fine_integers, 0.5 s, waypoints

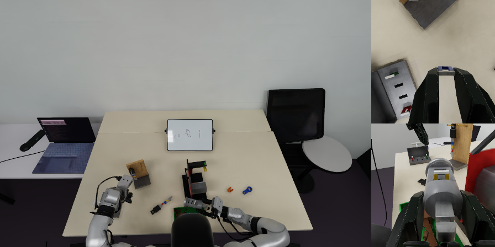R 229 -46 118, 33 94 -7, 94 -33 -3, 36. L 303 285 107, 36 -17 -92, -41 -91 1, 15. Camera -55 12 1009, 67 -2 -75, -5 -100 -2
22937,-4645,11812,-15198,-10499,-13935,3596,30264,28466,10720,29246,-6252,6061,1539

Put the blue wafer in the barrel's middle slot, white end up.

22940,-4652,11800,-15201,-10500,-13936,0,27930,14400,16573,24930,-13618,6453,0
